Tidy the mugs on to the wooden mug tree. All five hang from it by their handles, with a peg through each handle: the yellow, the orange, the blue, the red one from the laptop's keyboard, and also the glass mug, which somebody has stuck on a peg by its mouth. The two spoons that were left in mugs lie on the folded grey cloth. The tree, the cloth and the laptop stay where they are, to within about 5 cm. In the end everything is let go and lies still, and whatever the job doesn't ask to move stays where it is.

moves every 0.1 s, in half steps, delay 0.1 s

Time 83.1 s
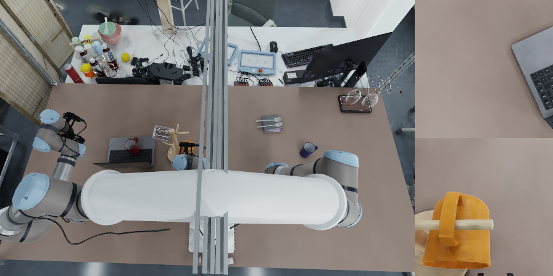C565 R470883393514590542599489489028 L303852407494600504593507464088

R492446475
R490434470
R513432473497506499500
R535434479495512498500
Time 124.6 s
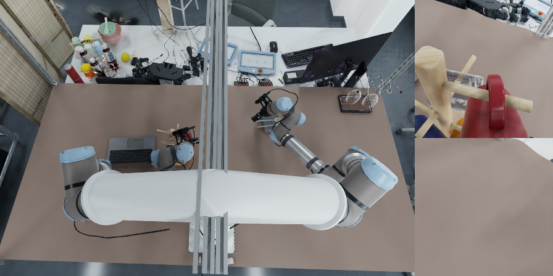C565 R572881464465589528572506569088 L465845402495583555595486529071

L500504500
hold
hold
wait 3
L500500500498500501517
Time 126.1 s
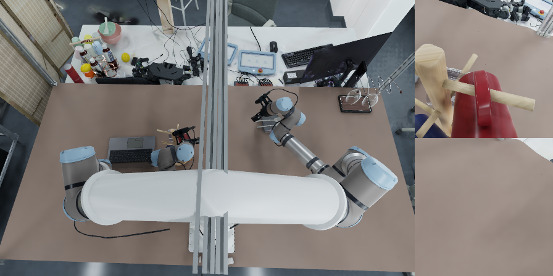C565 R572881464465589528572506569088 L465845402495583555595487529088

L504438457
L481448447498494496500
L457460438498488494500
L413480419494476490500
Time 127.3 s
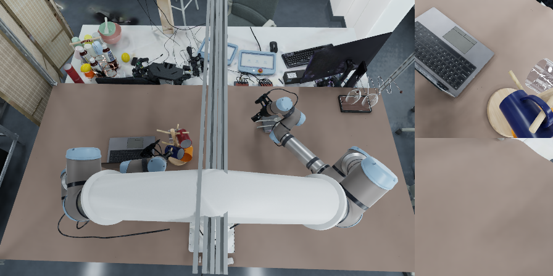C565 R572881464465589528572506569088 L424844370486591539569481569088

L293562391477412492500
L292568393478410494500
L291572396480406498500
L290574398480406499500
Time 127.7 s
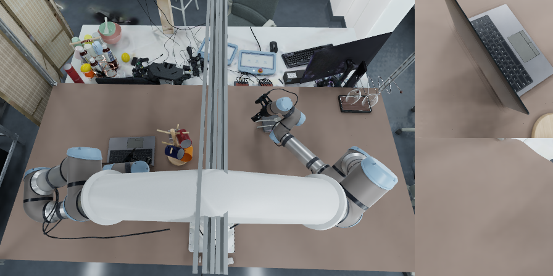C565 R572881464465589528572506569088 L400852357479595523539487591088

L287578402482404503500
L287580404483406505500
L285580404483408507500
L288578406484412509500
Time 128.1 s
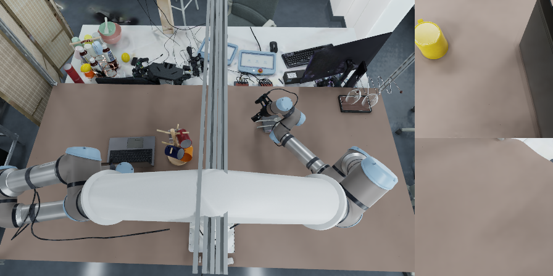C565 R572881464465589528572506569088 L375861346472596506501494600088

L288578406486414508500
L304570412489424509500
L317564418489432511500
L346552429493446509500
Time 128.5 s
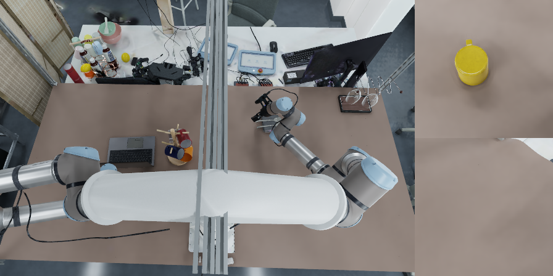C565 R572881464465589528572506569088 L351871335470595490467500594088

L370544441493456509500
L399534455497466508500
L423526465496476506500
L444518473498482505500
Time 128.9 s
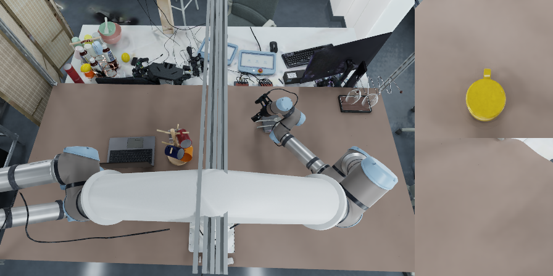C565 R572881464465589528572506569088 L337876328469593482451500587088

L457514481498488505500
L471508486499492503500
L481506491
L487502495
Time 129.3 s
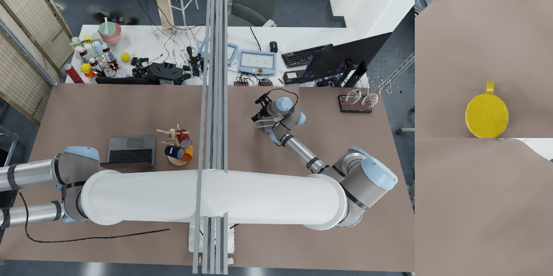C565 R572881464465589528572506569088 L332877326469593480447500585088

L492502497
L493500499
L495500498
L496500500
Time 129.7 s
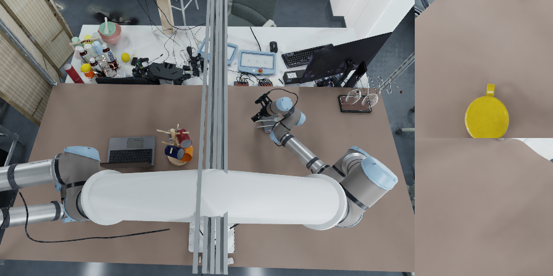C565 R572881464465589528572506569088 L332878326469593480446500584088

hold
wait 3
L498512496500510500500
L496524491500518500500
L491552482500528500500
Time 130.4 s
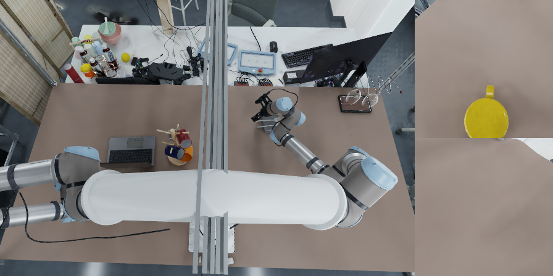C565 R572881464465589528572506569088 L331878326468593480448500585088

L486574476500534500500
L481582475500528500500
L480584478500520500500
L480580482500512500500
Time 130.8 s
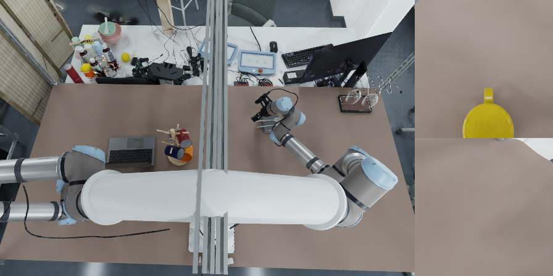C565 R572881464465589528572506569088 L329887323465592484459500591088

L481574486500506500500
L482566488
L485558491
L488546492
